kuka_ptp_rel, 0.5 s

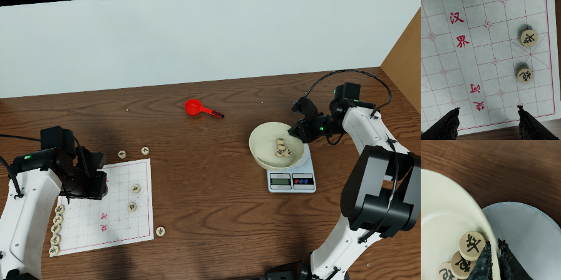R joints -19 112 83 -46 -35 -39, 424 -304 115, 40 47 -79, 45 -85 -28, 7. L joints 9 84 68 -64 3 19, 283 285 150, 16 -1 -99, -16 -99 -2, 38. Camera 23 -15 813, 50 -3 -87, -10 -99 -2

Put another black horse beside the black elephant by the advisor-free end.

R: PTP_REL {A1 -4.85, A2 13.99, A3 22.75, A4 -18.20, A5 -2.00, A6 -14.88}
R: GRIP(0.0)
L: PTP_REL {A1 -0.05, A2 0.05, A3 0.02, A4 0.03, A5 0.06, A6 -0.07}
L: GRIP(37.0)
